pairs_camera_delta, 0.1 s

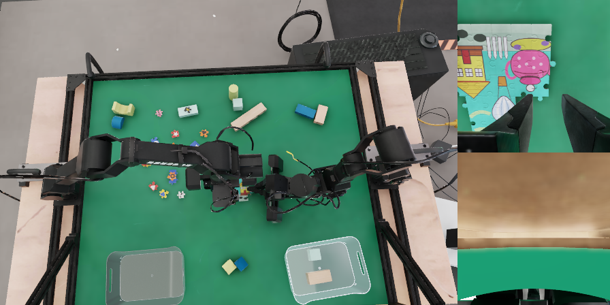R 66 108 971, -90 7 44, -7 95 -29, 0. L -20 83 959, 1 28 96, -100 7 -1, 22. Camera 971, -1 -29 -96

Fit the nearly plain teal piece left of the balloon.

R: position x=+3 y=+1 z=+6 rotation rx=+0.5 ry=+1.2 rz=-0.5 | L: position x=-21 y=-16 z=+2 rotation rx=+0.0 ry=-0.9 rz=-2.8 grip=+1
